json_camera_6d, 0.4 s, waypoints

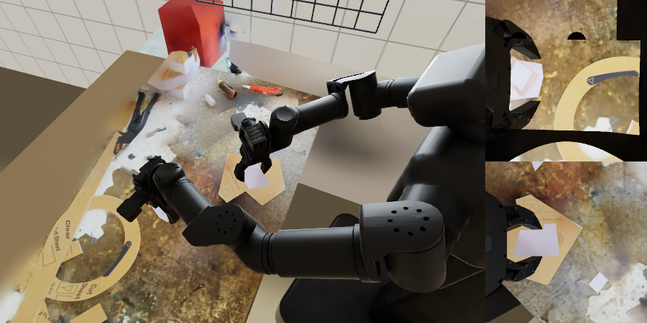R 35 47 1102, -2 52 85, 92 -33 22, 73. L -268 174 1040, 0 57 82, -79 -50 35, 108. Camera 942, 0 -57 -82
{"right": {"position": [0.035, 0.047, 1.102], "rotation": [-0.394, -0.786, 0.475, 0.919, -0.328, 0.219], "gripper": 0.073}, "left": {"position": [-0.268, 0.174, 1.040], "rotation": [-0.612, 0.652, -0.448, -0.791, -0.505, 0.347], "gripper": 0.108}}

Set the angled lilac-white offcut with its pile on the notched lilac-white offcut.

{"right": {"position": [0.034, 0.049, 1.102], "rotation": [-0.396, -0.788, 0.472, 0.918, -0.326, 0.226], "gripper": 0.057}, "left": {"position": [-0.268, 0.169, 1.037], "rotation": [-0.612, 0.649, -0.452, -0.791, -0.505, 0.347], "gripper": 0.077}}
